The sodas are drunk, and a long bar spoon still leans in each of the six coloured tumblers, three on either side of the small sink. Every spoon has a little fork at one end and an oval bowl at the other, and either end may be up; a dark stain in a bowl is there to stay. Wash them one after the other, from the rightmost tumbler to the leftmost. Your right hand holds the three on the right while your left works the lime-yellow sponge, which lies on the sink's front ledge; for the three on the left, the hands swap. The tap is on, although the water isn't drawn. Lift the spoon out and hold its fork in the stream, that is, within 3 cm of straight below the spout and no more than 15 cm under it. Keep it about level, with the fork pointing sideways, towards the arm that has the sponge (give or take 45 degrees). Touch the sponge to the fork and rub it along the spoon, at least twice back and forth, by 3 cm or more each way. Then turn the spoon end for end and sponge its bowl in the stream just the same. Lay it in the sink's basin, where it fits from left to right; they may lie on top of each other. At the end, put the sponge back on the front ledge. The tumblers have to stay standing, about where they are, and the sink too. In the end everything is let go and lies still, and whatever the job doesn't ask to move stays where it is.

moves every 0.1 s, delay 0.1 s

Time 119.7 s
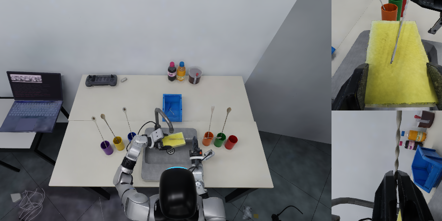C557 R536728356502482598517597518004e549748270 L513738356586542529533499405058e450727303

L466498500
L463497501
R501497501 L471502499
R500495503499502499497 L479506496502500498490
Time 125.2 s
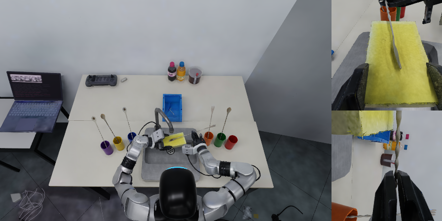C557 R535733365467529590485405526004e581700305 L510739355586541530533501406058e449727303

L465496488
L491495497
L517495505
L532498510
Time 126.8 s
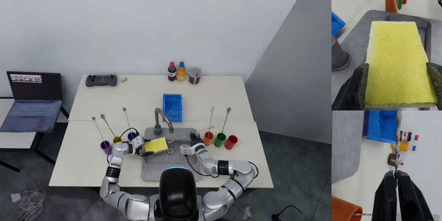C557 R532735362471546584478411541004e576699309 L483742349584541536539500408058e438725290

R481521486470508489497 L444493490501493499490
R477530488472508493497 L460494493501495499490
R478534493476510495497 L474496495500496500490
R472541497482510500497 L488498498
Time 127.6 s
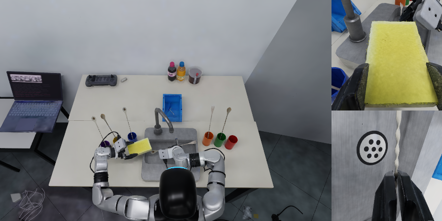C557 R509762355486584553480445581004e550708320 L467739347582540541545501411058e434722284

R491509508501504502496 L498502498
R496500507502502501515 L497501499
R497498505502500501515 L498500500
R497496504502500501510
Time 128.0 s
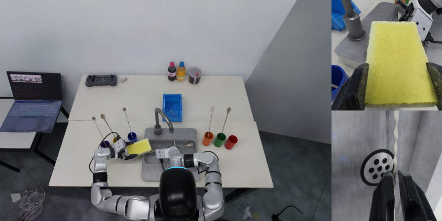C557 R507765356487584553484446582016e546712320 L467740346582540541545500411058e433721284

R497496503
R498497503
R497497502
R498497502
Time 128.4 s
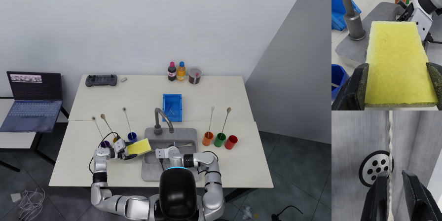C557 R507765357487583554484445582017e546712320 L467740346582540541545499411058e433720284

R498498501
R499498501
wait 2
R500494501502500501500
R500490501503500501500
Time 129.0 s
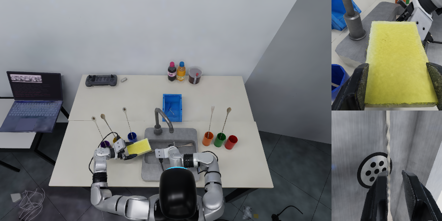C557 R506764357486583554484444581017e546712320 L467740346582540541545499411058e433720284

R502481501507499502500
R505475502510499503500
R513478504512498507500
R519485505513497511500
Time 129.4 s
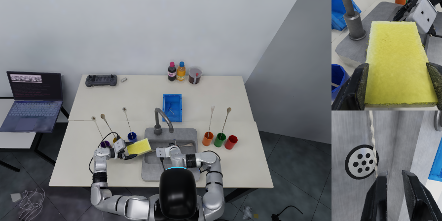C557 R509757358483576563486435574017e552712319 L467740346582540541545499411058e433720284

R525490507513497516515
R524488507513496519515
R525485507512498522508
R525483506510500524500
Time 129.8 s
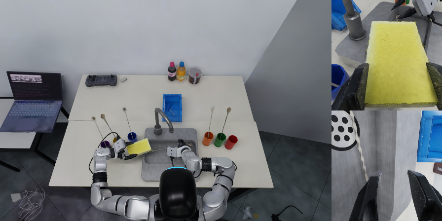C557 R522755361471561574500423564031e568713312 L467740346582540541545499411058e433720284

R529482506506506527500
R532480506504511529500
R538478506500518532500
R544477507498524533500
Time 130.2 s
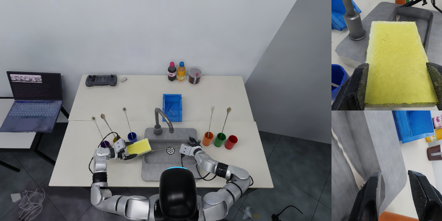C557 R536751363465546581533425557032e581713301 L467740346582540541545499411058e433720284

R550474507496531536500
R554474506495535538500
R558473504495541540500
R561473504496545542500
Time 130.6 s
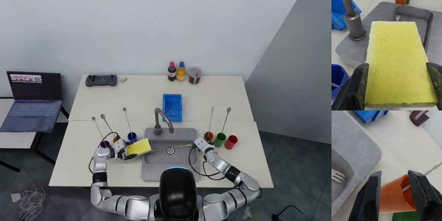C557 R554743365484540590580451535032e586712292 L467740346582540541545499411058e433720284

R559474502498545541500e505504486
R558476501500545539500e502507490
R541481501502532528500
R526489500501520518500
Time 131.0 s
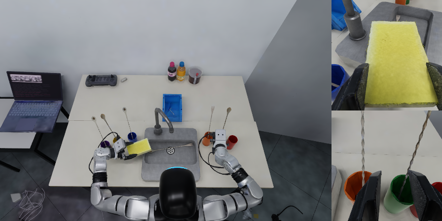C557 R572735367515540591599492487032e588713288 L467740346582540541545499411058e433720284

R512496499500509509500
R505500498500504504500
R501501498
hold
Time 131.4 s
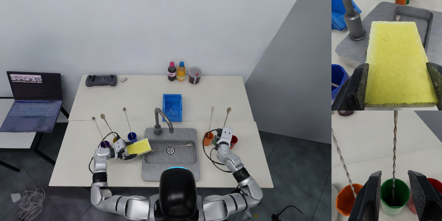C557 R575734367520540590598498480032e588714288 L467740346582540541545499411058e433720284

R500501498
hold
hold
hold
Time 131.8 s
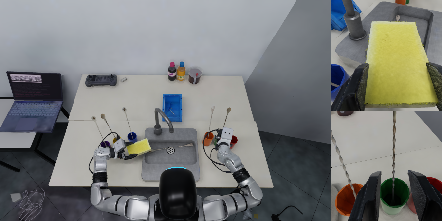C557 R575734367519540589598499479032e588714288 L467740346582540541545499411058e433720284

hold
hold
R502503506500503500500
R503506513500506501500
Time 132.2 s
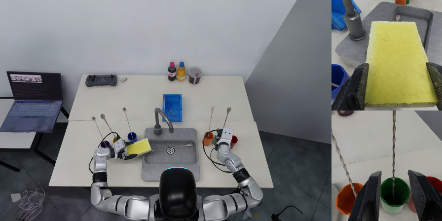C557 R575734367519540590598500479032e587714289 L467740346582540541545499411058e433720284

R506511521499505500500
R510516524498504498500
R510515520498502498500
R507513515
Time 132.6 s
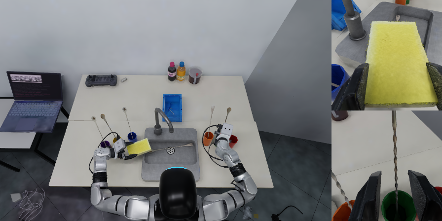C557 R577737375524540588596502473032e584717294 L467740346582540541545499411058e433720284

R504508509 Le497493500
R501505506 Le497492499
R499503503500499498468
R497501503500499498468
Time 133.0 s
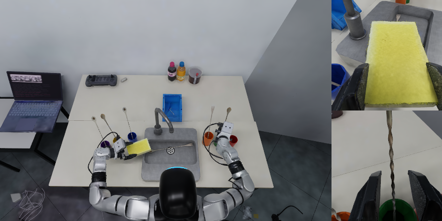C557 R579739377525541587596500472017e583717296 L467740346582540541545499411058e432719284

R497500502500499499483
R497500502
R497500502
R497500502
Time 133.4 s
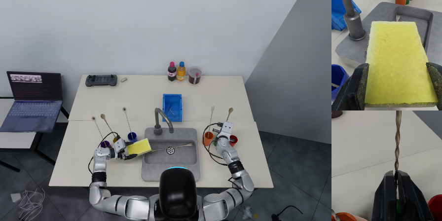C557 R579739377525541588596500472005e583718296 L467740346582540541545499411058e432719284

R498495501501499499496
R498490501503499499496
R499469503507499497496
R502450504511500496496
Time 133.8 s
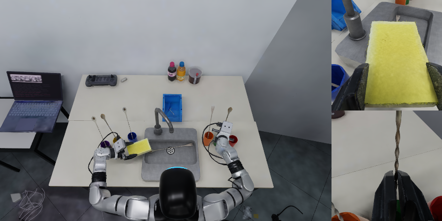C557 R578737377524539589597499474005e583716297 L467740346582540541545499411058e432719284

R502433504511501497496
R500429503508500499496
R500441500504500500496 L506501501500501500490
R501457498 L512502503500502500490
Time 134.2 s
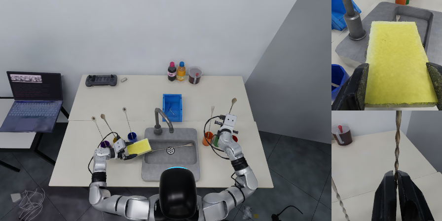C557 R578712379526526593596498474005e584710298 L467740347582540541545500411058e432719284

R496479496502500506496 L523504505500503500490
R492492494504500511496 L530508506500504500490e504503509
R480498490510499520496e498525494 L534509506500505500490e506504511
R469497488515498528496e495536493 L535509506499505499490
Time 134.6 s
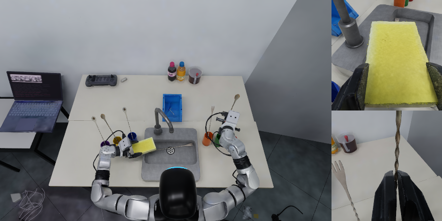C557 R575709377523526594596509474005e584710298 L476741349583540539542501409058e434720287

R464495485518497534496 L535508506499505499490
R466491483520498536496 L535510506499504501490
R465496482519497537496 L534509506500504501490
R466499481517496536496 L535509506500505501490
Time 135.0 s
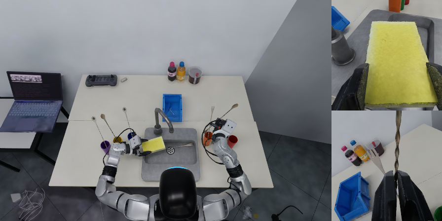C557 R562712372510515598583553483005e579725294 L488743351585539535537501407058e437722292

R467502481516497533496 L533508506500505501490
R467506481515497531496e464541479 L531508506500504501490
R467513481514496528496 L525505505
R466517480513496526496 L523500504
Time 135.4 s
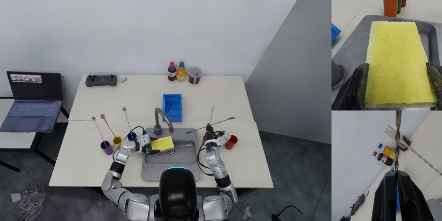C557 R551716365504501600554584497005e567739286 L499745354587539531533501406058e442724297

R465520480513496524496 L522495504
R463521479513495523496 L524491503
R468520482511495519496 L519493502
R470518484509495516496 L514496500
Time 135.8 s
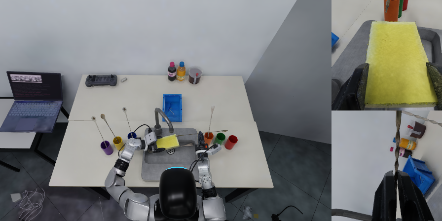C557 R542725359503488599527596510005e555747276 L505743356586540531534501406058e444724300

R477511489506496510496 L509498499
R483506492504497506496 L506498499
R487501495502497503496 L505498499
R490501495501497502496 L505497499
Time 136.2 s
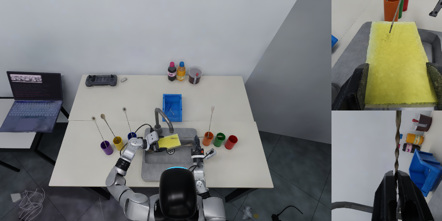C557 R539728357504483598519597516005e550748271 L506742356586540531534501406058e445724301

R490500496500497502496 L504498499
R490500496500497502496 L503499499
R490500496500497502496
R490500496500497502496
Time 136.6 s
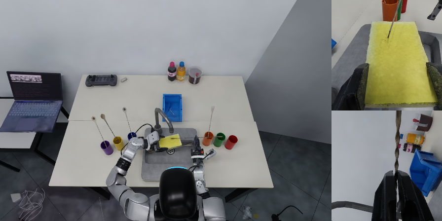C557 R538728357503483598519597516005e550748270 L507742355587539531533501406058e445724301

R493499497
R496498498
R498499499
hold
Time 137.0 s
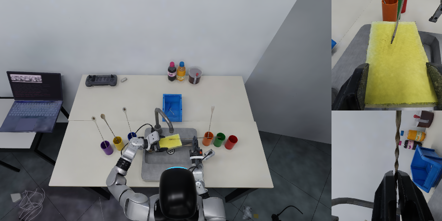C557 R537728356502482598517597517005e550748270 L507742355587539531533501405058e445724301

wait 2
L506495500
L513490500
L519486500
L520486499
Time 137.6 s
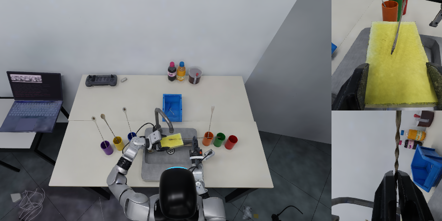C557 R537728356502482598517597517005e550748270 L511739356587539531533502406058e446724302

L499492499
L478496498
L465497499
L461496501
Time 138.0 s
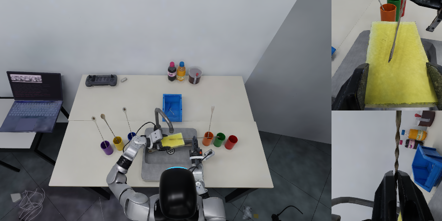C557 R537727356501482598517597518005e550748270 L507738355586541530533501405058e445722303

L489495502
L515496502
L533498501
L537498500
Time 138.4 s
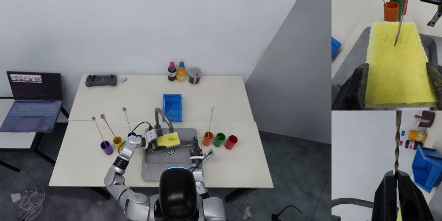C557 R537727356502482598516597517005e550748270 L508737355586540531533501406058e444722302

L510498500
L482498500
L465498500
L461496502
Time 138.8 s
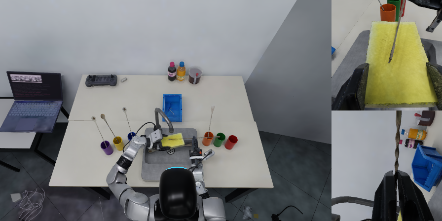C557 R536727356501482598517597517005e550748270 L507738355586541530532501405058e445722303

L488496502
L515496502
L533497501
L538498499
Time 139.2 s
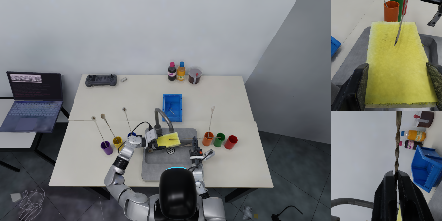C557 R537727356502482598516597517005e550748270 L508738355586540531533501406058e444722302

L510498500
L483498499
L465497501
L461495502
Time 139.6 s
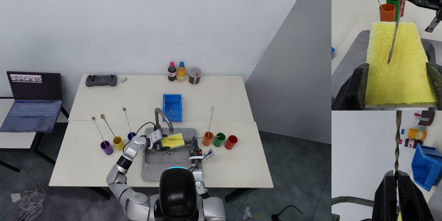C557 R536728356501482598517597517004e550748270 L507738355586541530532501405058e444722302

R501498499502500499496 L470500500
R502495497503499497496 L478505497
R502486493508496492496 L478514493
R502478489513493488496 L472521491
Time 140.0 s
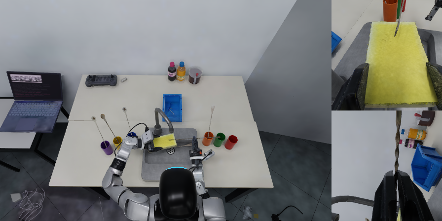C557 R536727355499480598520596519005e553747269 L498740353587539530532501405058e441722298

R502472488517493476496 L478515494e498509488
R504472489518496465496 L487506498e500506494
R503474492520501451496 L494500501
R503477494521505445496 L496501500
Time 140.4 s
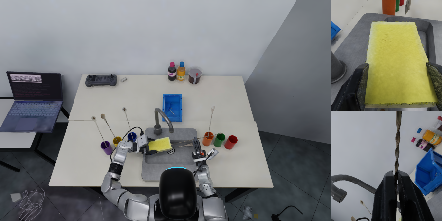C557 R537720351480467592553575538005e563744269 L493744352587539530532502405058e440725295

R502485499519509443496 L497502500
R502489502517510444496 L497502499
R502494505516511445496 L497501500
R502495506516511445496e519485511
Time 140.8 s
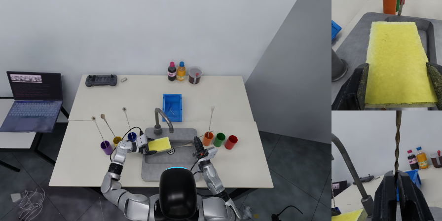C557 R537719351465470589590515541005e573739272 L493744352587539531533501405058e440725295

R502495507517510446496e517485511
R503496507517510445496
R504496508519508444496
R502497508519507445496
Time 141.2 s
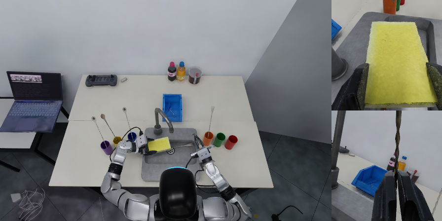C557 R536720353455482587580448530005e580732276 L493744352587539531533501406058e440725295

R501503512515506447496
R500510515510507448496
R500517518505507448496 L506499501
R501521520502508449496 L512498503
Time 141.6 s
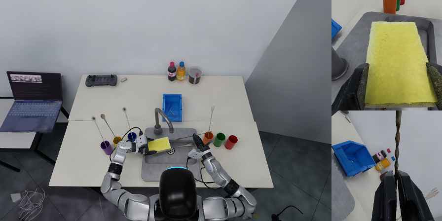C557 R535724358452502588532407519005e584724284 L493744352587539531533501406058e441725296

R503522521498507456496 L529495507
R504523520496506462496 L543493509
R507517516495506476496 L538496507
R507509512497506488496 L526499504
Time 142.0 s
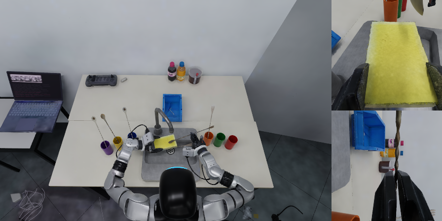C557 R533733363462528588487404525005e583720293 L504741355587538531533502406058e444725299

R507500508500505496496 L513501502
R506492507503503498496 L507501500
R505488507504502499496 L504500499
R505487507504502500496 L504499499
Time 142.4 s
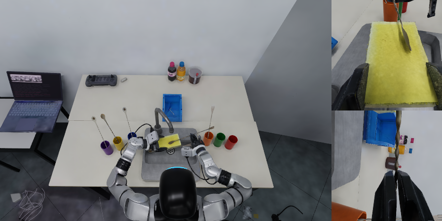C557 R534736363465533588484406529005e582720295 L506742356587539531534501406058e446725301

R505487507504502500496 L504500499
R505487506504502500496 L504500499
R504488506504502500496 L502499500
R503491504503501500496
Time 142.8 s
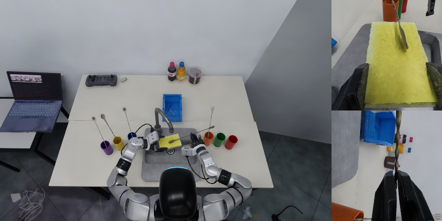C557 R534734364465531589484405527005e582720296 L507742355587539531533501406058e446725301

R502495502
R501498501
hold
hold
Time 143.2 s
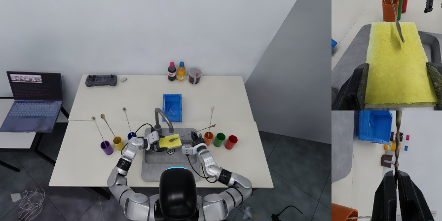C557 R535733365466529589484405525005e582720296 L507742355587539531533501406058e446725302

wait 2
L508496502
L515492503
L519490504
L519490504
L500494497
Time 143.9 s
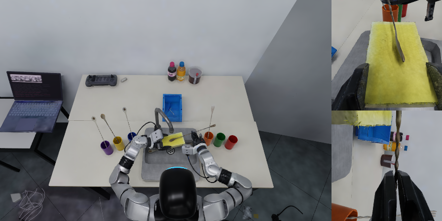C557 R535733365466529590484404525005e582720296 L513739357586540531533502406058e447725303

R500502499 L480497491
R500502499 L467497488
R500502499 L466494489
R500502499 L492494497
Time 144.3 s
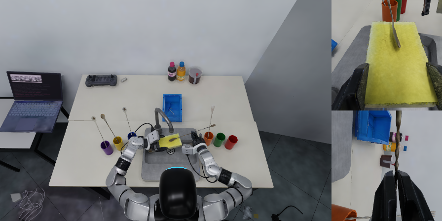C557 R535733365466529589484404525005e582720296 L504739354586541531533501406058e445724301

L517494506
L532497511
R498502499 L533499513
R498502499 L508499505
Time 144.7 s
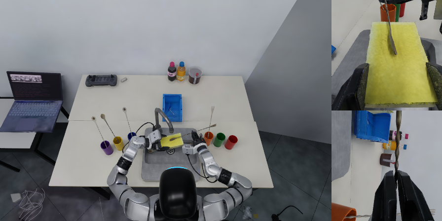C557 R535733365467528590485404525004e582720296 L512738356587540530532501405058e446724302

R499502499 L482500496
L466498490
L466495488
L492493497501501498490
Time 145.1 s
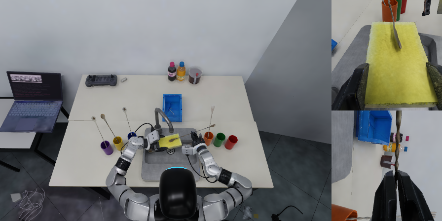C557 R535733365465529589484405525004e582720296 L504739353586541531533501406058e445724302

L517494506501501498490
L532497512
L534499513
L508499505
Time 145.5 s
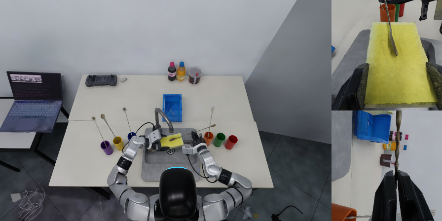C557 R535733365466529590485404525004e582720296 L512738356587540529532500405058e446724302

L482499496
L466498490
L466495488
L475498492502500498490
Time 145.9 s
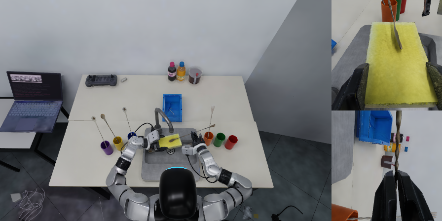C557 R534733365465530589484405526004e582720296 L504739353586541530533500406058e444724300

L483503495502500498490
R500499499499502500496 L472503495501497498490
R498500498497502500496 L455503493500494499490
R491501493493503498496 L442498490500493499490
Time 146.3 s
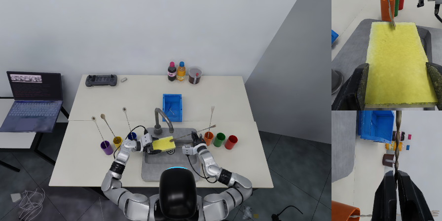C557 R536735364468533589485406529004e581720297 L494741351585541532535500406058e439723294

R485500489490503497496 L439494489501493498490
R480507486485504497496 L440493490502492499490e487494477
R479515485482506496496 L443492491502493499490
R473527486479506496496 L459493495502495499490
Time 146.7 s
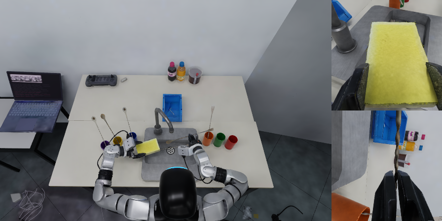C557 R529736360473549583483413546005e575720304 L474740347584539538542499409058e434721286

R470536488479506496496 L472496497501496500490
R466549492477506495496 L486499498
R464555495478506495496 L491500498
R466554498480505495496 L495499499
